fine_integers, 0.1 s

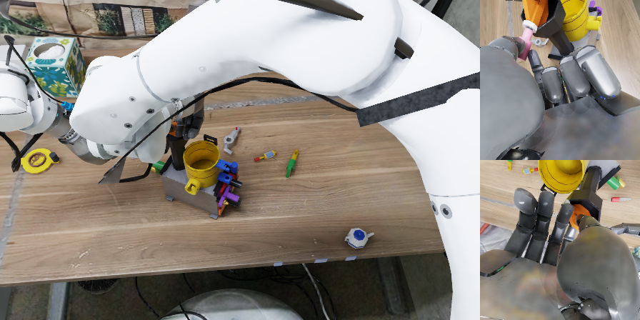R 522 91 251, 32 39 -86, 85 -52 8, 3, tips -77 157 227, -76 170 225, -92 134 186, -105 129 163, -107 127 139. L 544 148 240, 20 -96 -20, -18 16 -97, 7, tips -66 153 215, -67 173 217, -36 153 135, -15 153 131, 1 157 123. Camera 23 -17 876, 55 -3 -84, -5 -100 0
52160,9118,25119,-24843,-14302,-7211,276,-7664,15719,22731,-7557,16951,22530,-9181,13395,18581,-10510,12932,16253,-10730,12734,13895,54405,14755,24043,-4131,23670,-19664,747,-6572,15285,21517,-6679,17344,21709,-3558,15303,13507,-1510,15350,13066,120,15733,12307

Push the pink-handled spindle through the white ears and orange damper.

52161,9136,25130,-24838,-14305,-7214,0,-7658,15673,22761,-7561,16922,22511,-9181,13395,18582,-10504,12928,16242,-10731,12734,13895,54033,14342,23940,-4142,23699,-19715,0,-6583,15266,21526,-6688,17370,21718,-3560,15307,13494,-1510,15350,13066,121,15723,12316
